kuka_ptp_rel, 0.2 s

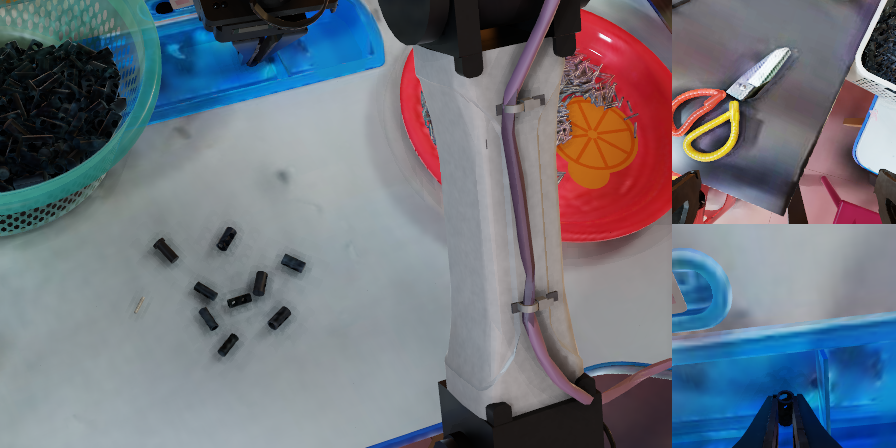R joints -26 130 93 -49 1 4, 388 -428 1, 4 -5 -100, -50 -86 2, 7. L joints 13 73 91 -80 6 10, 270 271 312, 47 0 -88, 1 -100 1, 90. Camera -16 97 765, 27 -49 -83, -74 -66 15

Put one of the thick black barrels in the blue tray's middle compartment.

R: PTP_REL {A1 -0.07, A2 -0.03, A3 0.05, A4 -0.22, A5 -0.10, A6 0.13}
R: GRIP(2.9)
